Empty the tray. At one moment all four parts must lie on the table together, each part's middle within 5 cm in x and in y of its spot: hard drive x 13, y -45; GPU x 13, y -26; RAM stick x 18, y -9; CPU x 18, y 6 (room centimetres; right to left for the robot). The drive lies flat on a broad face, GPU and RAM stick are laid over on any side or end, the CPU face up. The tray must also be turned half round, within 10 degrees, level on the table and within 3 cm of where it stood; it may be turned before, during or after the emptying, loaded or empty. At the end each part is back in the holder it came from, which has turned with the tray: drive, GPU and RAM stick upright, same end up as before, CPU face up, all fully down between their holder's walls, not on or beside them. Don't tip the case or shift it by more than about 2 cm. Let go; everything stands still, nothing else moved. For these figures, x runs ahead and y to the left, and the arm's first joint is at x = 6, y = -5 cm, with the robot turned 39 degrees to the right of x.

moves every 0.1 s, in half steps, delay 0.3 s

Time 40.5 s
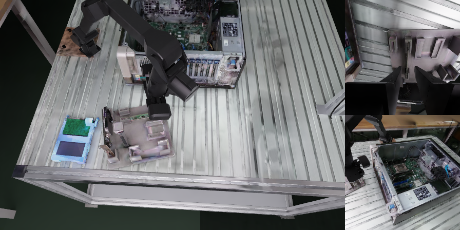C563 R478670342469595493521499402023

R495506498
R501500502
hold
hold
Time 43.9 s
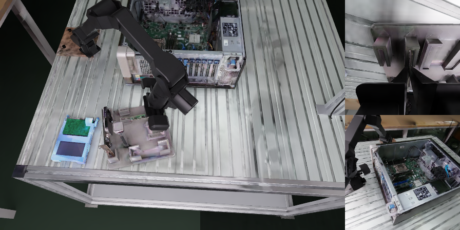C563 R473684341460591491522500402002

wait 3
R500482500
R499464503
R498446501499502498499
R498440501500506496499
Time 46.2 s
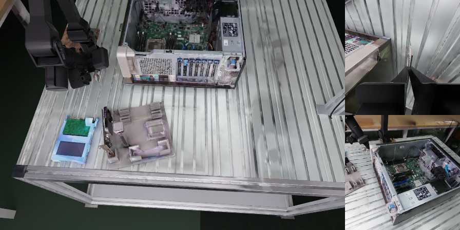C563 R429669382536586536407536506002

R502548508500510504499
R501540502
R500520500
R500506500
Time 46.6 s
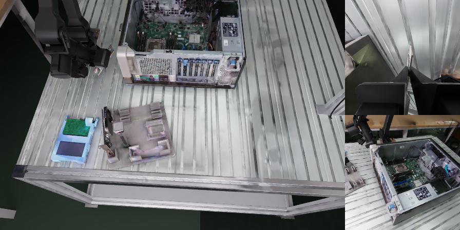C563 R429679394538588530410527535002

hold
hold
R498504501
R500508500
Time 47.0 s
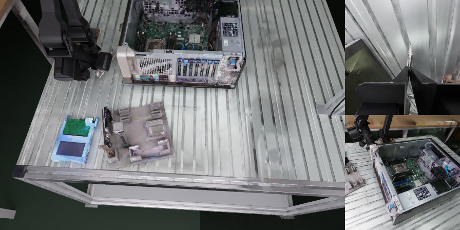C563 R429682394538588529410526536002

R500510500
R500508500
R500506500
R500506500
R500508500
R499506498
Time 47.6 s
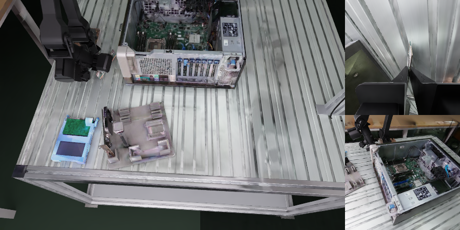C563 R429684394538588529410526536002

R500506500
R500508500
R500500500
R500500500
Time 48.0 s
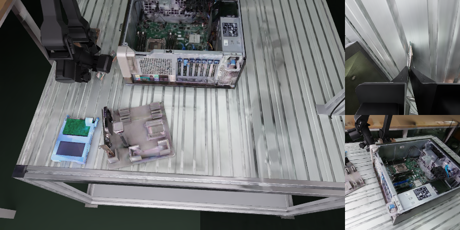C563 R429685394538588529410526536002

hold
R499500498
R500498500
R499498498
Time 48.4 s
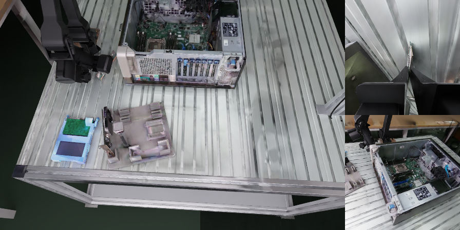C563 R429685394538588530410526536002

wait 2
R500498500498500501540
R500498500498500501540
R500500500500500500540
R500500500500500500525
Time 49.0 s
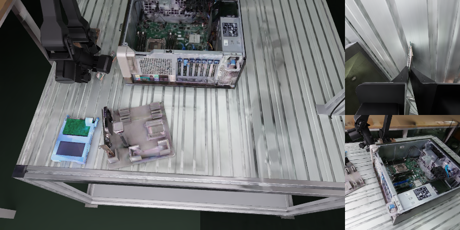C563 R429685394537588529410526536005

R500500500500500500506
hold
hold
hold
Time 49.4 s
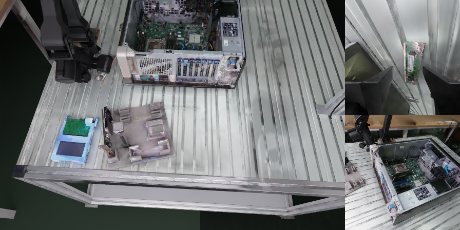C563 R428685394537588529410526535054

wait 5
R496484497
R490468494
R486452487494492497500
R486446482488482495500
R492456468470452486500
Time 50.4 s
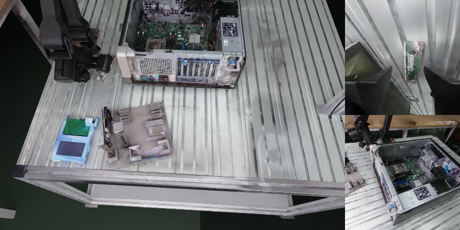C563 R428683393538588529411526536056

R499468460456428480500
R503478453447414481500
R504480452446414483500
R507480449445412486500
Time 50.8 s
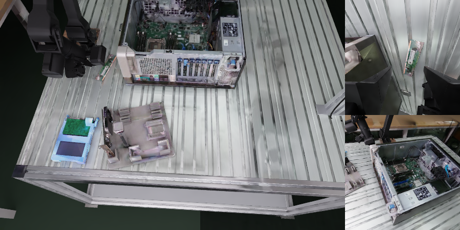C563 R426674389537589525407536512056

R509480448447410490500
R511482449448410496500
R513482448447410499500
R513482448449410502495
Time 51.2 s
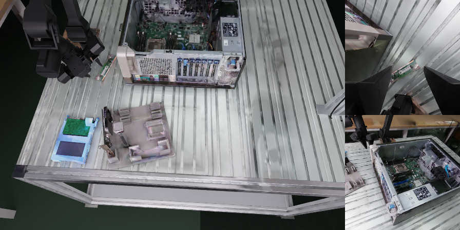C563 R427670379536592514426538444056

R513482448451408506495
R515482447451408510500
R515482447450408513500
R515482447452410516500
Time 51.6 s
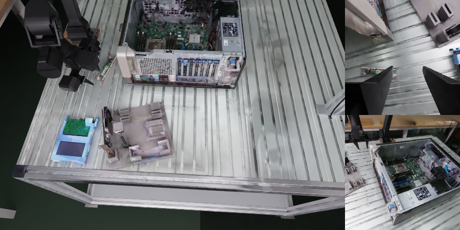C563 R429667368532595502478510403049

R515480447452410521500
R514482445454408524495
R516482444458408527495
R517482441460408530500
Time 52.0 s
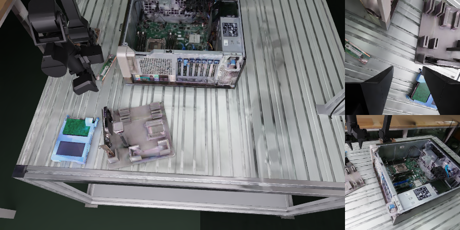C563 R433663357526596489541478411051

R518484443459410533500
R517488441460412535500
R516490440462416538500
R514510450473440530500
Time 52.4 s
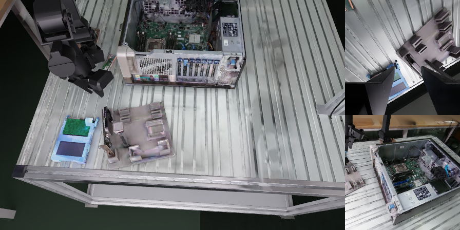C563 R437659345520595476588472463046

R513530457482462521500
R509542470494484510500
R508538480497494504500
R504524491
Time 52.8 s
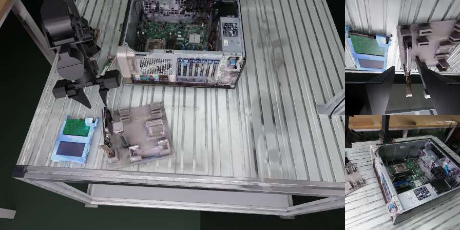C563 R440659335515592463598490516046

R502510499
hold
hold
hold
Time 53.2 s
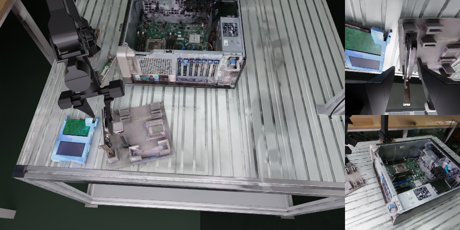C563 R441665331515591462597493521046

R503506496
R504514495
R504518495
R504516495503502501500
R502510495
R503508496
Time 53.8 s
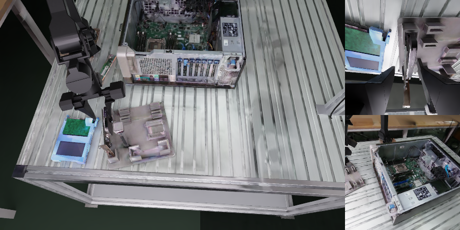C563 R442667331515591462597493522046

R500510496
R503512496
R503510496
R502510499
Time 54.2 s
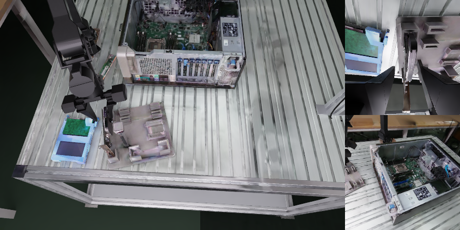C563 R443669330514592463598493521046

R503508496
R500504496
R501506497
R503508496
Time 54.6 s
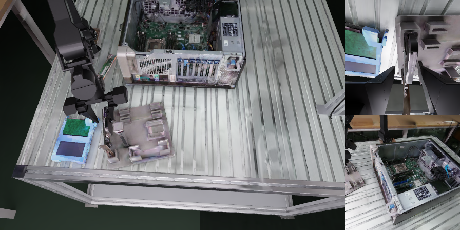C563 R443671329514592463598493521046

R503510496
R502510499
R501510497
R501508497
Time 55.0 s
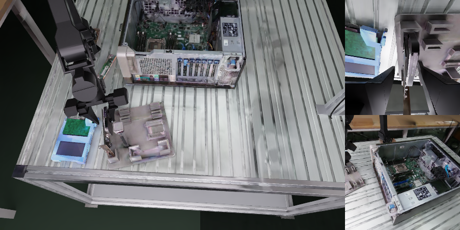C563 R443672329514592463598493521046

R500508496
R499504498
hold
R500500500500500500493
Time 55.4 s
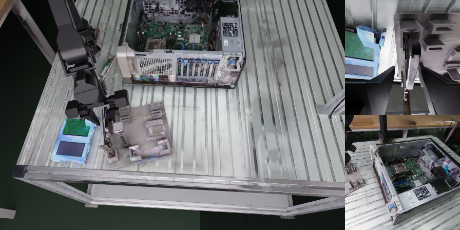C563 R444674328514592463598493521046

R500500500502500499493
R500502500502500499486
R500500500500500500486
R502500499500500500486
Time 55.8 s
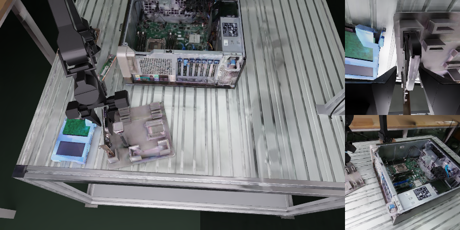C563 R444674328514592463598493521037

R500502500500500500490
R500500500500500500488
R501500502500500500492
R500498500499500498495
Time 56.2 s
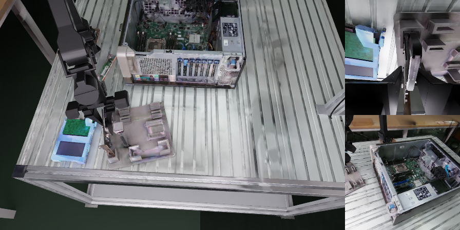C563 R444674328514592463598493521017

R500500500500500500495
hold
hold
hold
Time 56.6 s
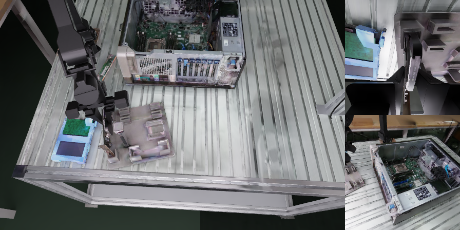C563 R444674328514592463598493521013

hold
R500478500
R502458499
R501444497
R499442498
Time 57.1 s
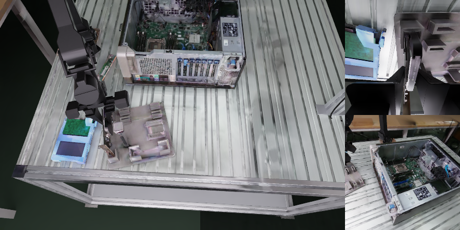C563 R444674328514592463598493521013

R494444506498518492490
R488446511499534485490
R483462518499556473490
R480476522499568469490
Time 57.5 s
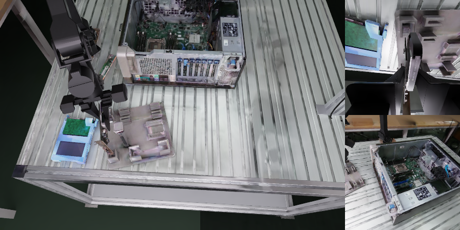C563 R444664328514592463598493519013

R479488525498574462490
R476488524496574463490
R476486524495574460490
R476488526495572457490
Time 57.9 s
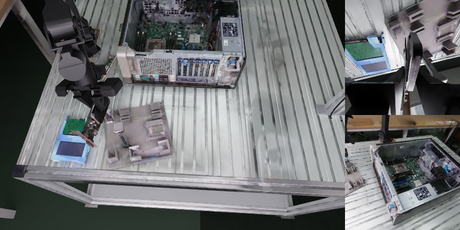C563 R440657332515589456595475480013

R477490526495570455490
R476492526495568455490
R476492526494566454490
R476490524492566450490
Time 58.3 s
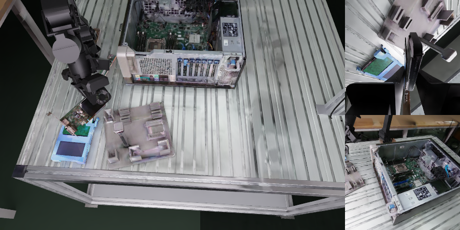C563 R435655337514583446563451440013

R476492524493564447490
R478490523492564446490
R477492526492562446490
R477490526489560445490
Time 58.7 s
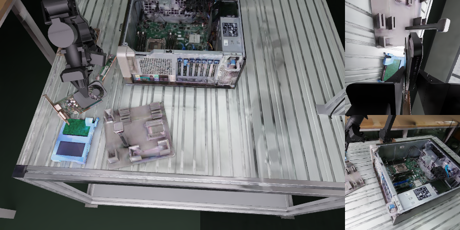C563 R430653342513576437511435425013

R478494523489556440490
R478496523488554439490
R478498523487552437490
R480500522487550437490
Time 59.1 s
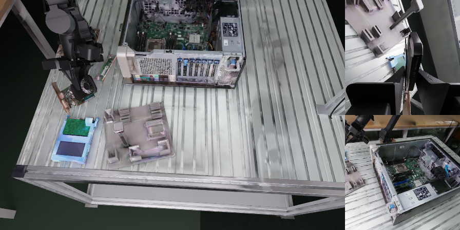C563 R425652348511567427455438436013

R479500520488548434490
R481500519485546433490
R484516517488540439490
R487526514488532447490
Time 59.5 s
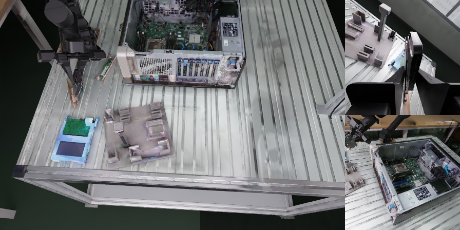C563 R421652353509556418414463465013

R490536507494518472490
R496540502497506490490
R500524500
R500506500
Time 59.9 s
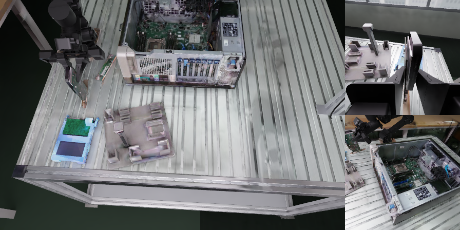C563 R419656356507546411400499491013

R499496498
hold
R500502500
R500506500
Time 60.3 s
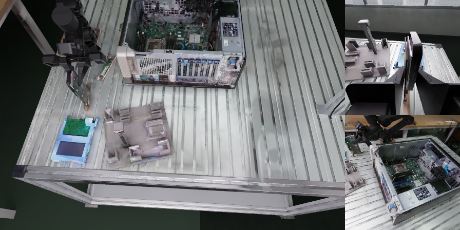C563 R418660356507545411400501493013

R500508500
R499504498
R499506498
R499506498
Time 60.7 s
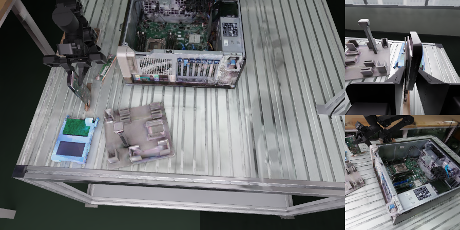C563 R419661356507545411400501492013

R498508501
R500508500
R500510500
R500510500
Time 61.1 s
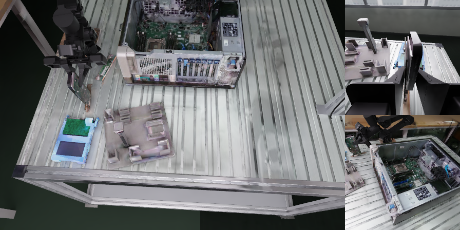C563 R419662356507545411400501492013

R500508500
R500500500
R500500500
hold
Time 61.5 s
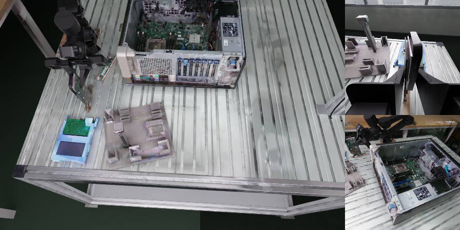C563 R419664356507545411400501492013

hold
hold
R499498498499500498540
R500500500500500500540
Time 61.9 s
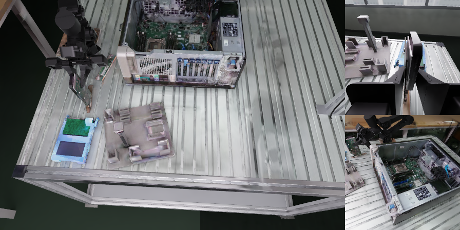C563 R419664356507545411400501492013

R500500500500500500540
R500500500500500500520
hold
hold
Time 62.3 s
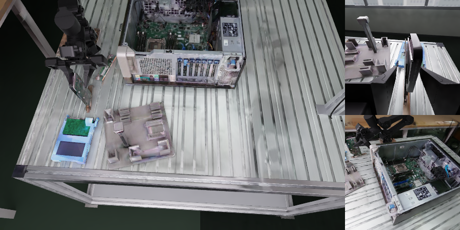C563 R419663356507544411400501492050

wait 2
R499490514
R497482529
R498476535
R495476534
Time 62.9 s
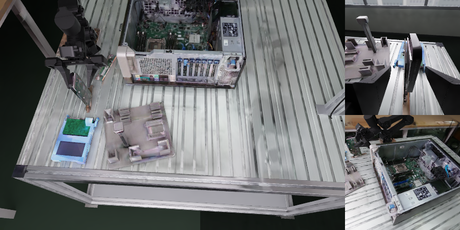C563 R419663356507544411400501492060

R497484520
R499494507
hold
hold
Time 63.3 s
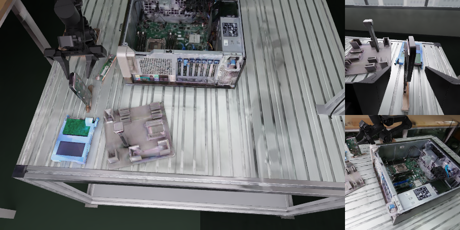C563 R418658363507544410400501492060

hold
hold
R500504496
R499508489
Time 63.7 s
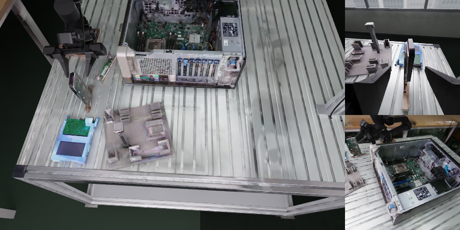C563 R418657363508543410400501492060

R502510487
R503510489502500499500
R503510492
R501508493
R501508493
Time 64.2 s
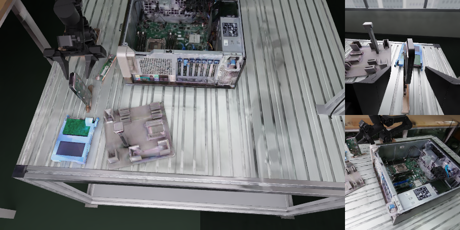C563 R418659361507543410400501493060

R501508493
R501506493501502502500
R502508495
R502506495
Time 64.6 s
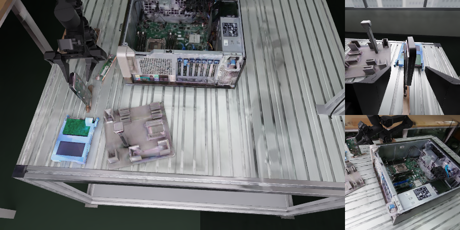C563 R418660360507543410400502493060

R501508493
R501506493
R501508493
R501508493
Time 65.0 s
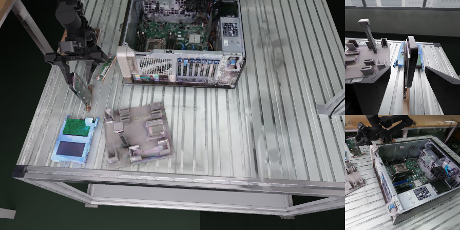C563 R418661358506544410400501494060

R501508493
R502506495
R502504499
hold
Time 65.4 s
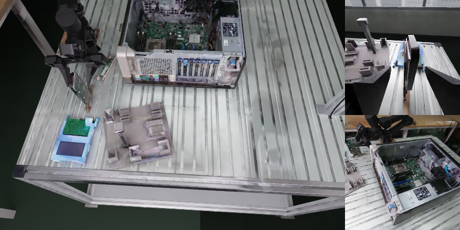C563 R418662357505544410400501494060

R500500500500502500493
R500500500500502500493
R500500500500500500486
R500500500500500500486
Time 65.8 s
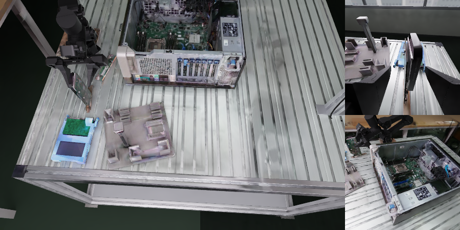C563 R419663357506544410400501494057

R500502500500500500486
R500500500500500500486
R497500499500502500486
R502500499500500500488
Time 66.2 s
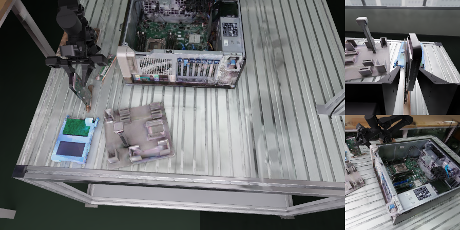C563 R419663356506544410400501494031

R500500500500500500490
R500502500500500500491
R500500500500500500492
R500500500500500500495
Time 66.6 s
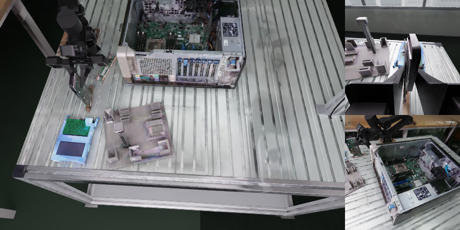C563 R419663356505544410400501495014

R500500500500500500495
hold
hold
hold
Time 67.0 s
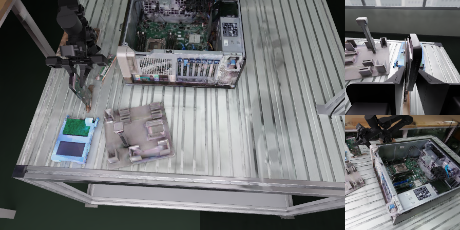C563 R419663356505544410400501495013

hold
R500478500
R500458500
R503450494505486522490
R506460490511474546490
R512472485515462562490
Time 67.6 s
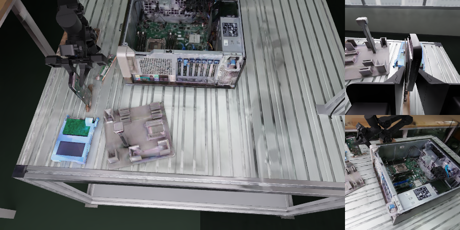C563 R419661357505544411400501495013

R513482482517458566490
R514488479518454565490
R516494478518452563490
R519492476514448561490
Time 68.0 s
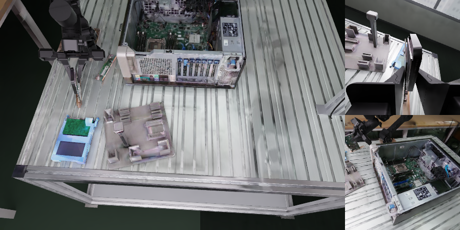C563 R420654354506554416408470475013

R520494478514446561490
R522496477513444559490
R523498474511440555490
R523500474512438553490
